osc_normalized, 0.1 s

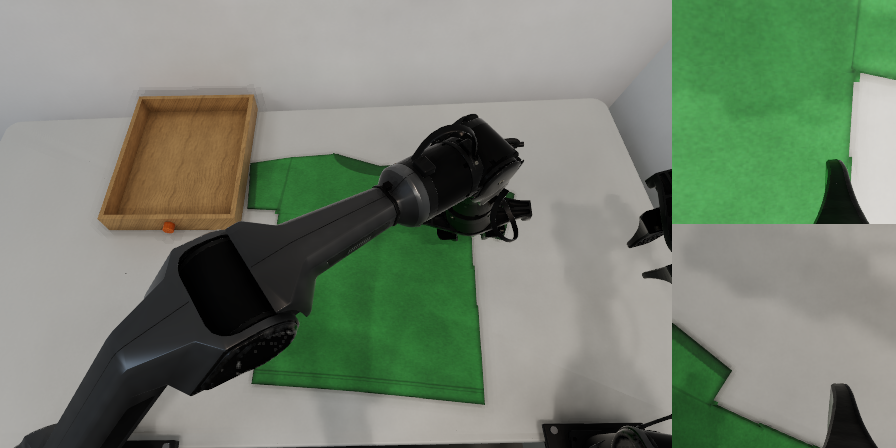R 212 -343 169, 19 -3 -98, -96 -21 -18, 31. L 300 -171 83, 15 -24 -96, -11 -97 23, 32. Camera 17 6 621, 49 2 -87, -3 -100 -4

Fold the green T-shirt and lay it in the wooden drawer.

[0.000, 0.000, 0.000, 0.000, 0.000, 0.000, 0.37, 0.006, -0.023, -0.059, 0.012, 0.010, 0.001, 0.36]
